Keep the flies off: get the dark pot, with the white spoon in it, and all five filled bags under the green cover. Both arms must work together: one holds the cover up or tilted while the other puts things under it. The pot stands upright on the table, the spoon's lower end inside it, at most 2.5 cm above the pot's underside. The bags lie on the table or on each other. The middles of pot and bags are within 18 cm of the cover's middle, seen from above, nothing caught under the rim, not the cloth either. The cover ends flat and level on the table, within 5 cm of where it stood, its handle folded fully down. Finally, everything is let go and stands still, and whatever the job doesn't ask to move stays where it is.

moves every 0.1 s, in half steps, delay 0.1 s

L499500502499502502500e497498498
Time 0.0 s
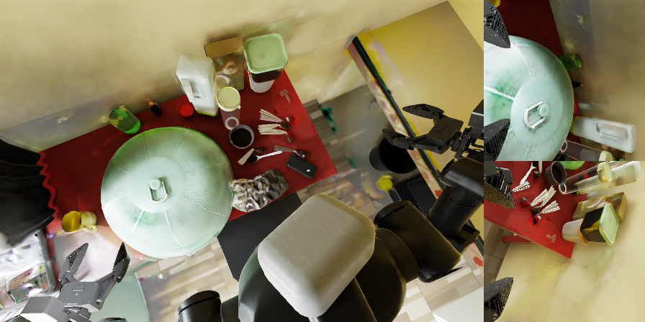C579 R606667319443559557570499571092e633678225 L403666228496558582600503502092e453679145

L497498505495506504500e484488495
L494496513490510508500e467476489
L492494521485516512500e452462487
L493496526479522515500e438448485
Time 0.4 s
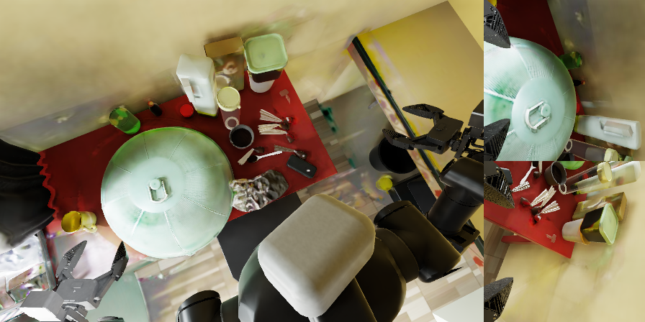C579 R606667319443559557570499571092e633678225 L403665230498561579600507497092e449675144

L493496534475528518500e427434488
L498498541473532521500e422424494
L499502547470534522500e419414502
L508508552469538521500e414404513
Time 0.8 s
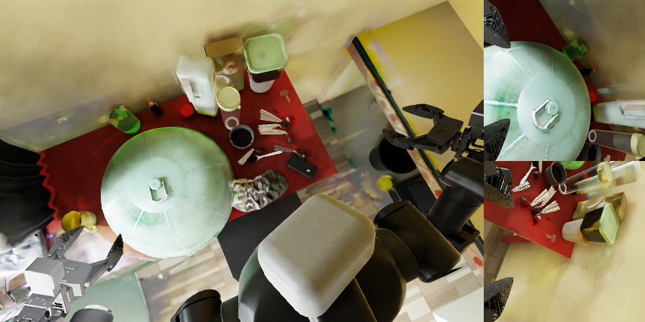C579 R606667319443559557570499571092e633678225 L402664237504574567595518475092e435662142

L513514555466540521500e416396526
L519520557464542520500e421392540
L526528556464542520500e427392554
L530534554465540518500e438398565
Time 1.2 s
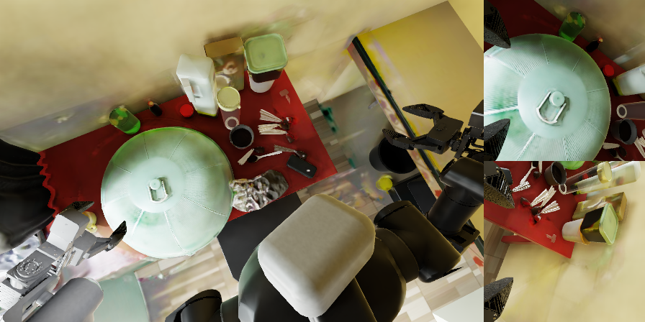C579 R606667319443559557570499571092e633678225 L405667248508588547580522445092e419642148

L538540549466542517500e447402575
L538544545467540515500e458410582
L540546539469536512500e467420588
L540544534472534511500e476432589
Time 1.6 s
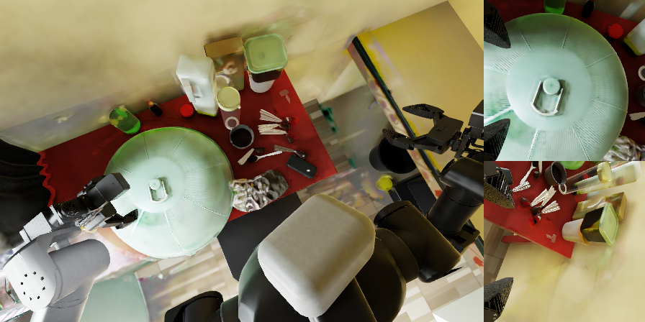C579 R606667319443559557570499571092e633678225 L412674258508597523559514420092e409623163

L539542529475530510500e485442585
L532538520479524508500e491452575
L528532515482520506500e497464562
L521526508488514504500e499476547
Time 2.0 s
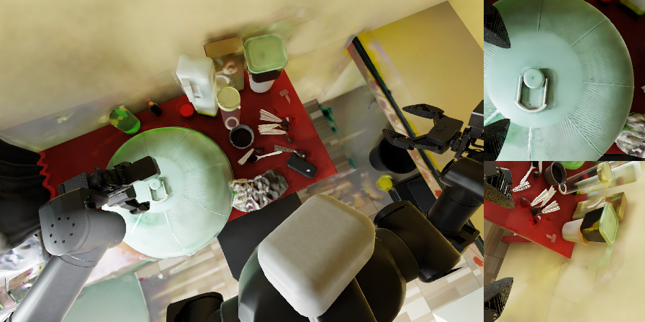C579 R606667319443559557570499571092e633678225 L420682263505600506541503409092e406612178

L513516506493508503500e499486528
L503508502e500494512
hold
hold
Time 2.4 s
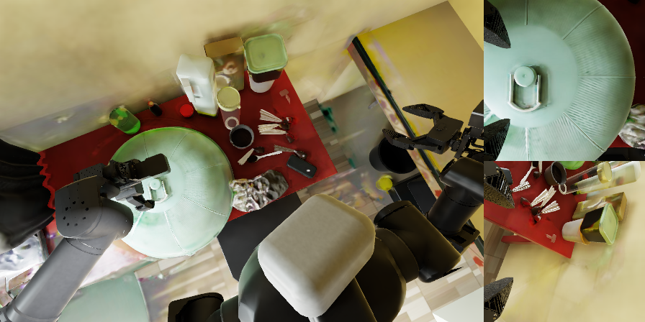C579 R606667319443559557570499571092e633678225 L422685264503600501536500407092e406609183

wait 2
R496504502e499500502
R484512507498494499500e497502508
R466526514498486499500e495506516
R449538522497480498500e494508522
